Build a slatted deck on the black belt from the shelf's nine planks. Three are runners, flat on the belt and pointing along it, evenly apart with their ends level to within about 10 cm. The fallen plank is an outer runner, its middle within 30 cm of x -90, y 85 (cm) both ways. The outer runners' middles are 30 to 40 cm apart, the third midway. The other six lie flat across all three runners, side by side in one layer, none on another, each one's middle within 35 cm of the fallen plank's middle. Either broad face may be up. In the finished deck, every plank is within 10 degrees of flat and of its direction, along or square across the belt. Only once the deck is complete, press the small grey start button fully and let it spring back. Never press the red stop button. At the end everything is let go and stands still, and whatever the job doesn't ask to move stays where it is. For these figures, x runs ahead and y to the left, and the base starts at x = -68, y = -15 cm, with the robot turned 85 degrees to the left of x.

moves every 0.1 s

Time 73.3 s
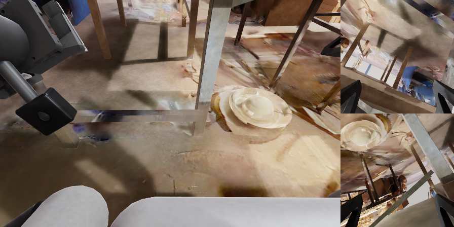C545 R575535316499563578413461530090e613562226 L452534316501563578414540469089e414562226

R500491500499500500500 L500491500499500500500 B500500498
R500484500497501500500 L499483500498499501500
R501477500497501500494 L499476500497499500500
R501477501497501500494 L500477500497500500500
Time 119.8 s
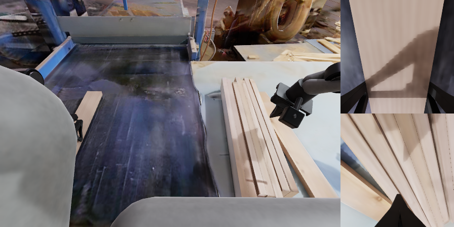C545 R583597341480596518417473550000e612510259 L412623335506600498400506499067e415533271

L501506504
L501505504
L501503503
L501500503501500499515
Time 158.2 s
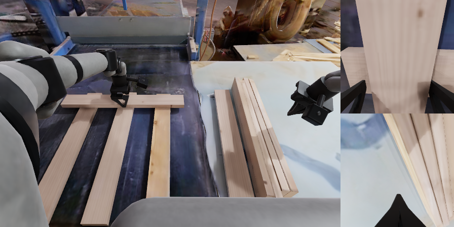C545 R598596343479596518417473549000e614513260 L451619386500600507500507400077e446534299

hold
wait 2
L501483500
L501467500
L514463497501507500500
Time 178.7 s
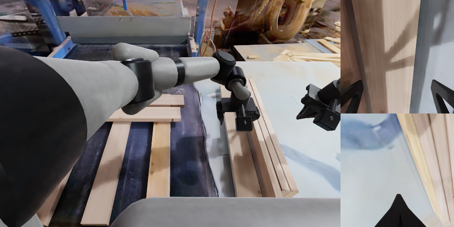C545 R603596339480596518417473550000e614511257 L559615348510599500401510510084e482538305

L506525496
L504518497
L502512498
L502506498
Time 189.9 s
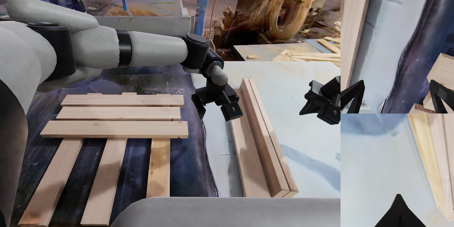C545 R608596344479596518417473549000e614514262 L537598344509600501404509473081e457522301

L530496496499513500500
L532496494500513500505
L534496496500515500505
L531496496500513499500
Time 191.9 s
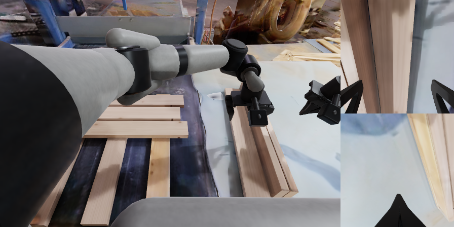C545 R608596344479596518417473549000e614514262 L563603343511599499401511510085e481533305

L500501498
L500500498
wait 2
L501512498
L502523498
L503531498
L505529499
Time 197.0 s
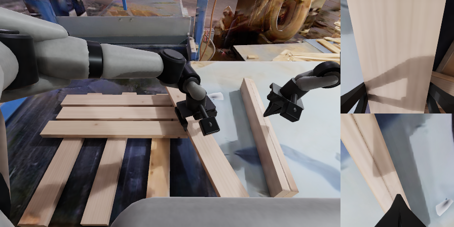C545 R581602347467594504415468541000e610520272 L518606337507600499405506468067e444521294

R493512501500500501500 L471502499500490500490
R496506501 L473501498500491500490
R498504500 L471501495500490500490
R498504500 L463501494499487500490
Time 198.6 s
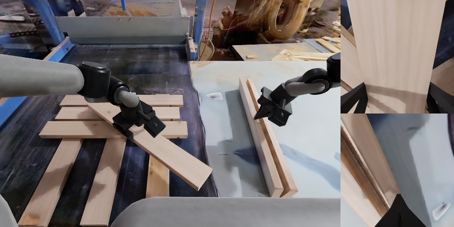C545 R574606347465593507416465541000e610521273 L473607330507600500438504422067e422511269

R482500496497498499500 L471505496500486502490
R484490500497499498500 L473505496501483501490
R484478504 L473506496501480501490
R483469507 L474507496501480502490
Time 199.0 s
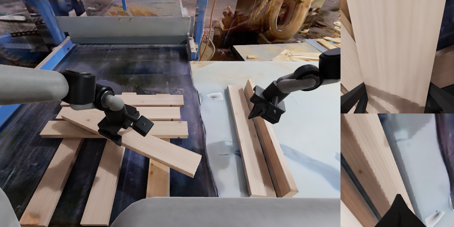C545 R568602347466594503415468542000e609520274 L462609329504600502459504409067e420510264

R500469505 L480508494501481501490
R516473502501500499500 L482508494502481501490
R529484498501502498500 L483508495501482502490
R541494497502505496500 L485508495501484501490
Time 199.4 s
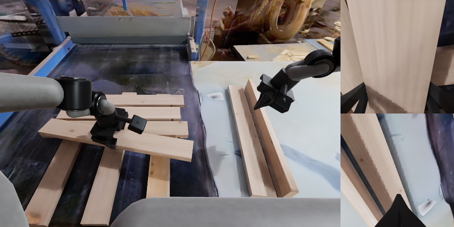C545 R573594347467594505415468541000e609516271 L456611328502600505483505402067e419510262

R537498497502503496500 L489507496501487501490
R536499497502503497500 L489511497501490501490
R536501497503504497500 L490514498501491501490
R536503495502504497500 L491515498501491501490
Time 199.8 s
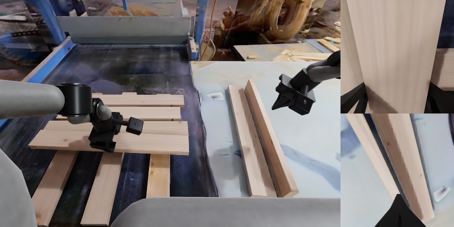C545 R587593346472595510415470544000e611514267 L453615326501600506497506400067e418512262

R537504495502504498500 L494515499500495501490
R536503496502503498500 L497514501
R535504495502503497500 L498513503
R531503495501503497500 L498508502501500500514
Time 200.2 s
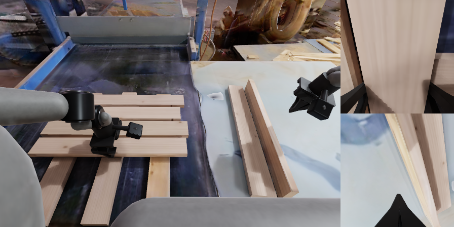C545 R600595345476596514416472546000e613515265 L452620325501600506500506400067e418514263

R526502497501503498500 L498504502501500500512
R523502498502503499500 L498501502501500501511
R519502497 L497502501
R516502496500501499500 L496503500
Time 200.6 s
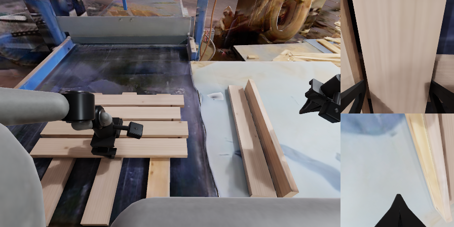C545 R609595344478596516417472548000e613515263 L452620326501600506500506400077e418515264

R510501498 L497503500
R507501499501501499500 L497502500
R507500499 L498501500
R509500498
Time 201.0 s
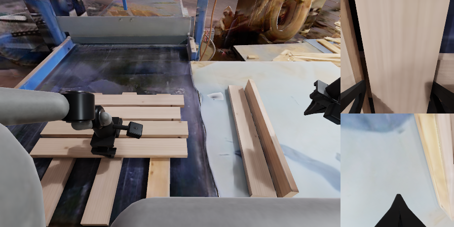C545 R612596344479596517417473548000e614515263 L452620327500600507500507400077e418515264

R507500500
R508501499500501500500
R508502499500501500500
R505501499
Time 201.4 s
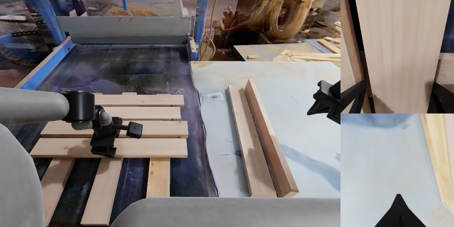C545 R615596344479596518417473549000e614515263 L452620327500600507500507400077e418515264

R502500499
hold
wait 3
L501483500
L502466500
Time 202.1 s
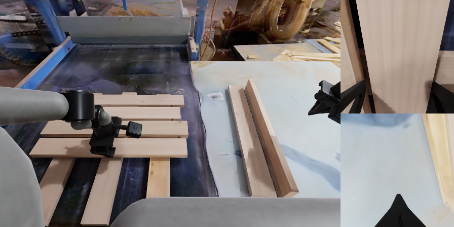C545 R615596343479596518417473549000e614515263 L451618327499600507500507400077e419514263

L516464503500506499500
L530473506500511499500
L533483504499513499500
L540488505499515498500
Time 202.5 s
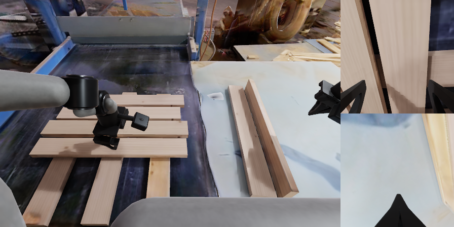C545 R615596343479596518417473549000e614515263 L458609329499600507489507401077e420510263

L541490507500516498500
L539493505499514499500
L539493504499514499500
L541492505499516499500
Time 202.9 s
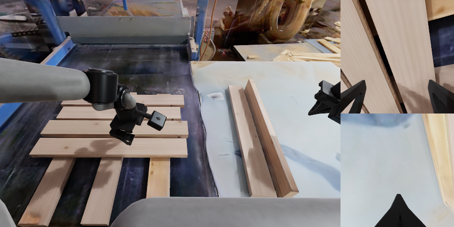C545 R615596343479596518417473549000e614515263 L472607331501600506470506405077e423511270

L537492505499515499500
L537492505499515499500
L536493507500515499500
L535493506500514499500
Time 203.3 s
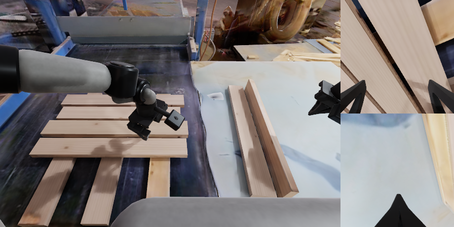C545 R615596343479596518417473549000e614515263 L486605334504600505452506413077e427512277

L536493504499514500500
L536493505499515500500
L536493505500514499500
L535494504500514499505
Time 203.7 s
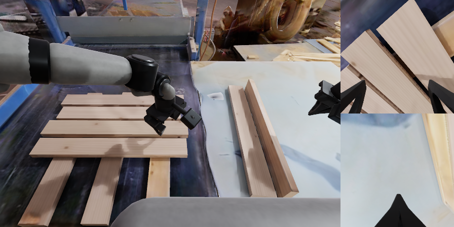C545 R615596343479596518417473549000e614515263 L499603336505600505437506423078e433514284

L536494504499515500505
L535493504499514499500
L536494503499514499500
L536495504499515500500
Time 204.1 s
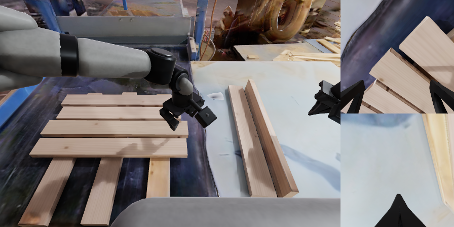C545 R615596343479596518417473549000e614515263 L512602339506600503424506436081e439516290

L534495503500514499500
L536494502500514499500
L536495503499515500500
L535494504499514499500
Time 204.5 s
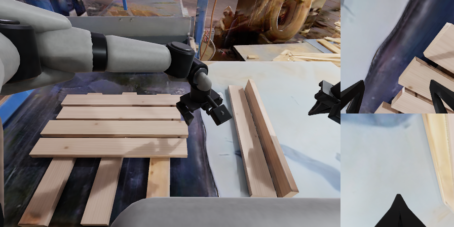C545 R615596343479596518417473549000e614515263 L525600342507600503413507452081e447519296

L535494502499514499500
L535495503500515500500
L534494502500514499500
L536494501500514499504
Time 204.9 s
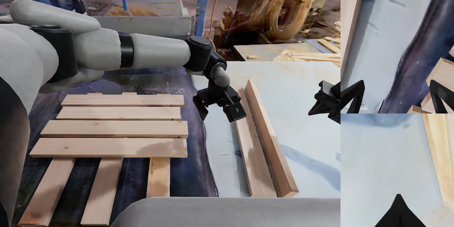C545 R615596343479596518417473549000e614515263 L538598344508600502405508469081e457523301

L536494503500515499500
L534494503500514499500
L535494501499514499500
L537494502500515500500
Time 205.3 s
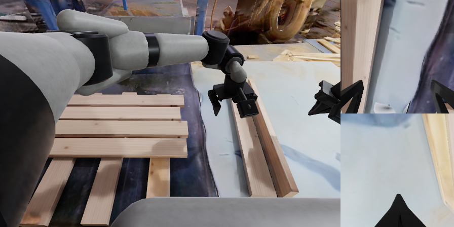C545 R615596343479596518417473549000e614515263 L550597347509600501401509487084e468526304

L535494502500514499500
L534498499500513499500
L530502501500512500500
L526503500500510500500
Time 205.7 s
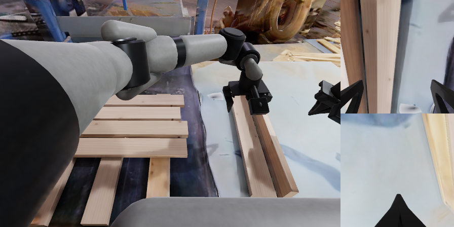C545 R615596343479596518417473549000e614515263 L562597349510600500401510503084e481530305

L524500498499509499500
L516504497499506499500
L508507497
L505508497
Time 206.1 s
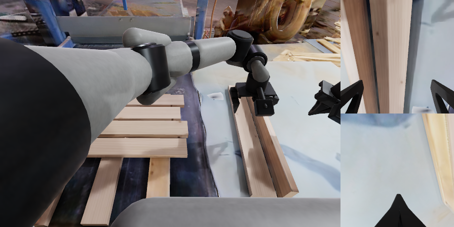C545 R615596343479596518417473549000e614515263 L567599349510599499401510508084e488532305

L503506499
L504506498500502499500
L504505497
L504505497
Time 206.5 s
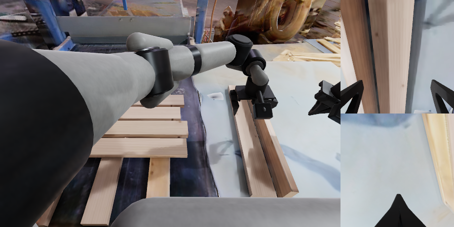C545 R615596343479596518417473549000e614515263 L568602349511599499401511509084e490533305

L503504498
L503502498
L502499498
L502498497
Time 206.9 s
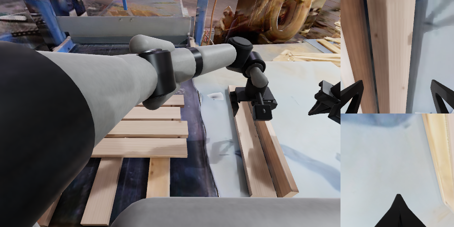C545 R615596343479596518417473549000e614515263 L568604349510599499401510509084e490534305

L502498498
L502498498
L501498498
L501498498
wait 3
L502510500500501500500
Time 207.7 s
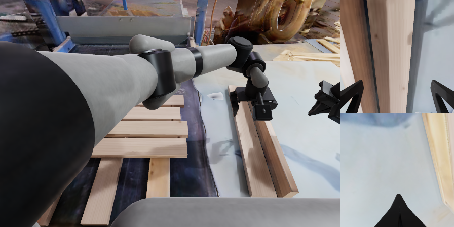C545 R615596343479596518417473549000e614515263 L568604349510599499401510510084e491535305

L504522499
L506530499
L506529499
L507526498
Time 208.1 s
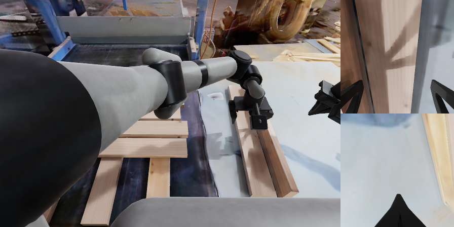C545 R615596343479596518417473549000e614515263 L570615349510600499401510511084e495539304

L507524497
L505518498
L503512498
L502506499
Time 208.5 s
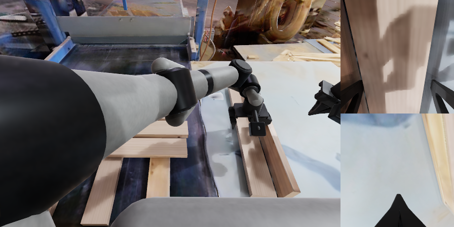C545 R615596343479596518417473549000e614515263 L571621348510599499401510511084e499541302

L501503499
L500502500500500500460
L500501500500500500460
L500501500500500500460
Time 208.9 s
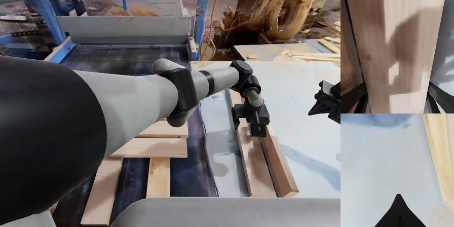C545 R615596343479596518417473549000e614515263 L572621348511599499401511512067e500542302

L498501501500499501460
L499501501500499501460
L499501501500500500460
L496489501
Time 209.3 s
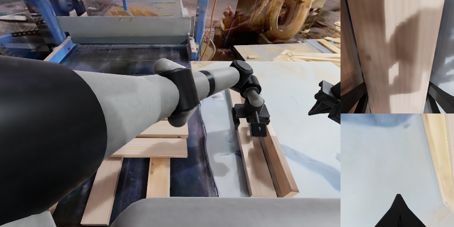C545 R615596343479596518417473549000e614515263 L572621348511599499401511511067e499541302

L492476501
L482464504501499502490
L474458508502499503490
L471467509502499503490
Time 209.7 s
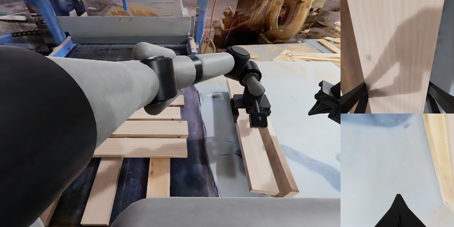C545 R615596343479596518417473549000e614515263 L566609348510599498401510512067e490536305

L473478509501499503490
L484490505
L495494501
L501496498
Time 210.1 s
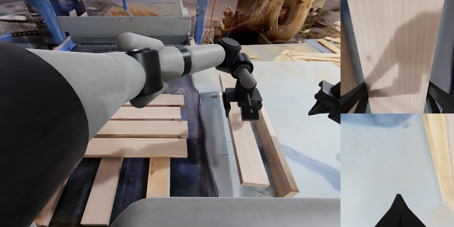C545 R615596343479596518417473549000e614515263 L560606350508600498401508510067e485533305

L502496498
L501496499
L501496500
L501497499
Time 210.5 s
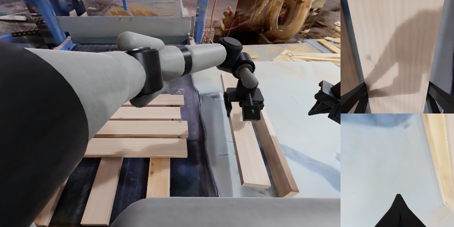C545 R615596343479596518417473549000e614515263 L560605349508600499401508511067e485533305

hold
hold
hold
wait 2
R486501502499498501500 L488499496500496500490
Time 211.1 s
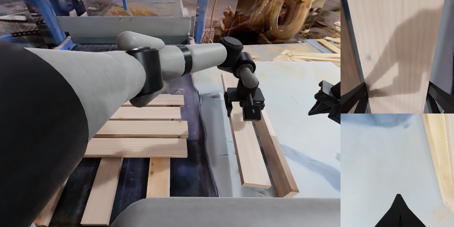C545 R615596343479596518418473550000e614516263 L560605349508600499401508510067e484533305

R472502504497496503500 L477500491500492500490
R463504503496495503500 L466501491500490500490
R459502506496494504500 L461501493500488501490
R461502505496494504500 L461500492499488500490
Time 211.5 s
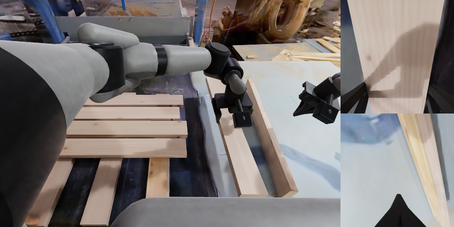C545 R602598345473596512417471546000e613517266 L548606343506600499400506497067e469530305

R477500504498496502500 L476498496500493499490
R479503501498496502500 L476499496500493500490
R474505502497496502500 L472499492500490500490
R468507502496495503500 L467499487500489499490
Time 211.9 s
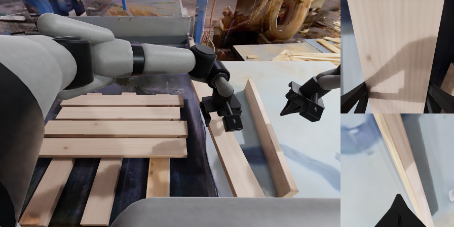C545 R592599346469595508416469544000e611518269 L538605339506600499401506486067e458526302

R477504502498496502500 L475500496500492500490
R487507501 L474499496500492500490
R492513500499499500500 L472498492500490499490
R489516501 L465499489500489499490
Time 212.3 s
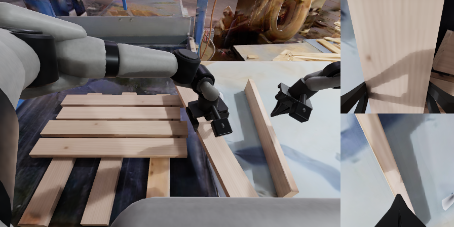C545 R587602346467594505415468542000e610520272 L527606335507600499404506474067e449522297

R492512501 L474501496500492500490
R495506501 L476499496500492500490
R498503501 L474497492500490499490
R498503501 L466499487500489499490
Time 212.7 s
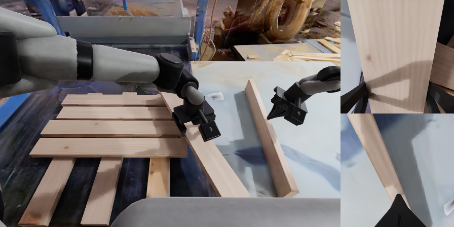C545 R586605346467594505415468542000e610522273 L516606331507600498408506462067e441518291

R498503500 L474501495500492500490
R498503500 L476499496500492500490
R498504499 L474498493501490500490
R498505499 L465499489500488500490
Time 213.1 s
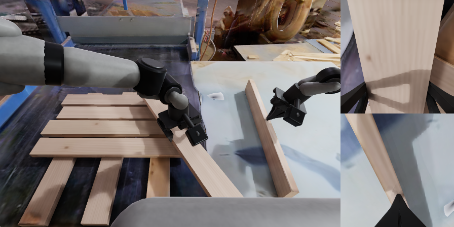C545 R586606346467594505415468541000e610522273 L505606327507600498413505451067e434515285

R498505499 L474501494500492500490
R497506497 L476499495501492500490
R494507496 L473498492501491499490
R492508494 L465499488500489500490
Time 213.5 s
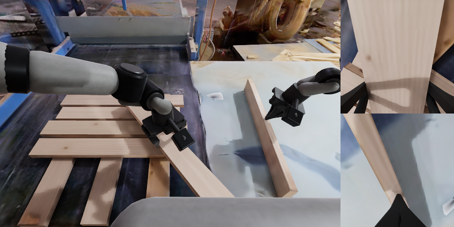C545 R584606347467594507415467541000e610522273 L495606323507600499419505441067e428512277

R495508493 L474501495500492500490
R490508493497499500500 L477498495501492500490
R484508493497499500500 L473498492501490499490
R478508493497498500500 L464499488500488500490
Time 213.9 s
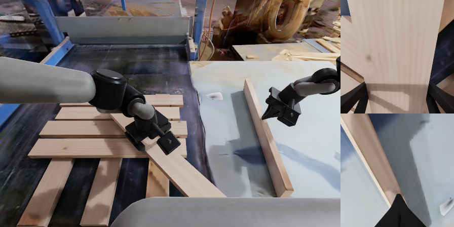C545 R580606347465593507416466542000e610522273 L484607319507600499427504432067e423509268

R485509492497498499500 L474501494500492500490
R489501496498499498500 L477500495501490500490
R489492500 L473500492501487500490
R490488502 L471501491500487501490
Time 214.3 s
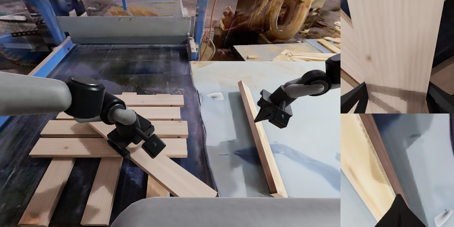C545 R575606345466594504415467541000e609521273 L473608315506600499438503421067e420507259

R488478506 L472503492501485501490
R487472507 L474502493502483500490
R502469505500500499514 L473503492502481501490
R518471503501500498506 L474505492501480502490
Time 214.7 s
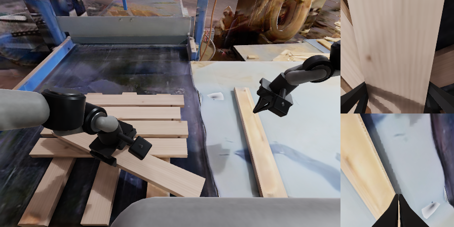C545 R572596347466594504415467541005e609517272 L462609311504600501459503409067e418506251

R532481498501502496515 L483504494502483501490
R541489498501505494510 L486505495502486501490
R540494496500505494508 L488505496502488501490
R540496496500504493517 L489504496501487500490
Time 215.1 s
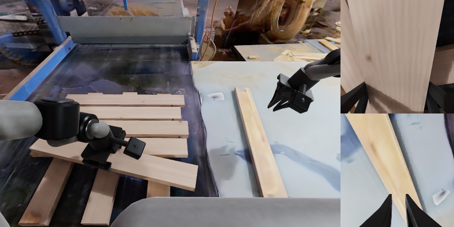C545 R585593346471595506415471545020e610514269 L457611309502600504478505402067e418506248

R541497496501504493516 L488504496501487500490
R540497496502505493510 L487505496502487501490
R539497495502505494517 L489509496502489501490
R539497496502506494516 L492513496501491500490
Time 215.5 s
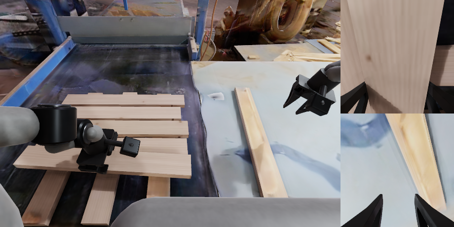C545 R600592344480598510416478550043e611513265 L453613308501600507495507400067e417507247

R538497497501506494509 L492515496501492500490
R535497497501505495517 L494514498500495501490
R530497498502503496516 L496512500
R525499496501503496509 L497510502
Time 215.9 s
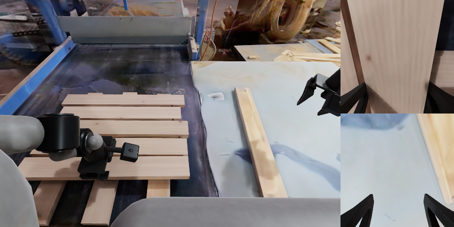C545 R613591344487598513418482554063e612512263 L452618306501600506500506400067e416509249

R520500496500503497500 L498508503
R516499498501502498500 L498506503e503499507
R511499499 L497504503e503498506
R510499499500501499508 L497501504501501501514
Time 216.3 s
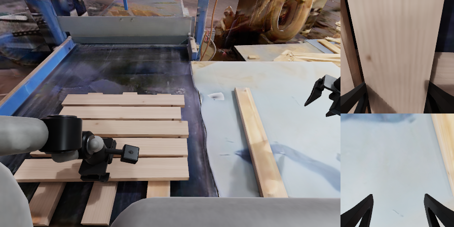C545 R618591343490598514419484556065e613512262 L452620306500600506501506400067e417509251

R509499499500501498508 L499500503501501500512
R510499499 L498500503501500500511
R508499499500501499500 L498501502
R509498499501502499500 L497501502
